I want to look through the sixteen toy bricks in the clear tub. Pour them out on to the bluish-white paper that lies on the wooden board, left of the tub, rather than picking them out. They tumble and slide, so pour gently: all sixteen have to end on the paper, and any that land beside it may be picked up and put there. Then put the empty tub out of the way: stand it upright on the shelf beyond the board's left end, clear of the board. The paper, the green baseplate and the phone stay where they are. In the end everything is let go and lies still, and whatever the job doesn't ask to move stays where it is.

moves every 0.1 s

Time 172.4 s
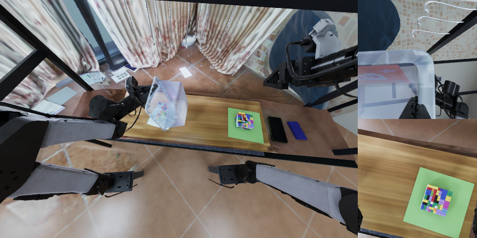C566 R588565314495588548600500509094 L485581322582477552478403491002

L502483490510497501499
L501485493509497500499
L500485494508498500499
L500485494507498500499
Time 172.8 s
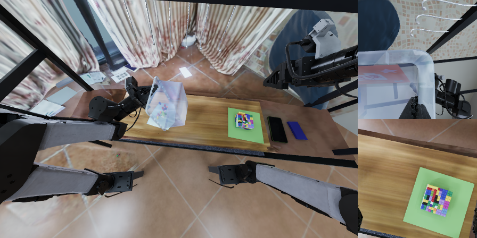C566 R588565314495588548600500509094 L486580321582476552480403488002

L500485494507498499499
L501485494506498499499
L501485494506499499499
L501485494506499499499
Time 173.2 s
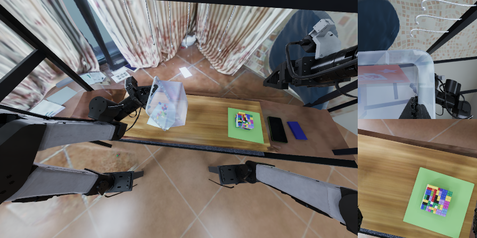C566 R588565314495588548600500509094 L486580321582476553480403488002

L500485494506499499499
L500485494506499499499
L500485494506499499499
L500485494506499499499
L500485494506499499499
L501487495506499500499
L501492497504499500499
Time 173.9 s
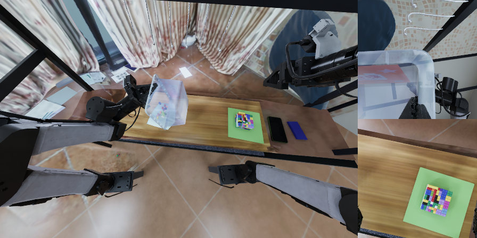C566 R588565314495588548600500509094 L486577320581473552479404483002

L500497499
hold
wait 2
L500487500
L500474500
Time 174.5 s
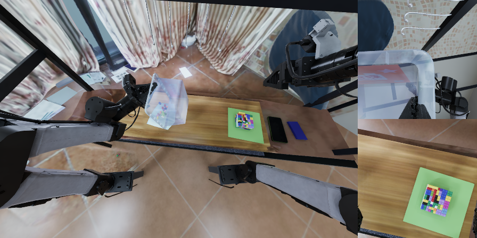C566 R588565314495588548600500509094 L485574319581472552479404481002

L500465499500499506499
L500465501498498512499
L498477505496497520499
L494493507494497526499
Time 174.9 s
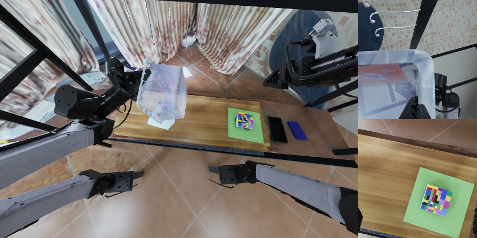C566 R588565314495588548600500509094 L484558315581471551484406472002

L489512509490497531499
L483523511488496533499
L477528509489497533499
L474527506490499533499
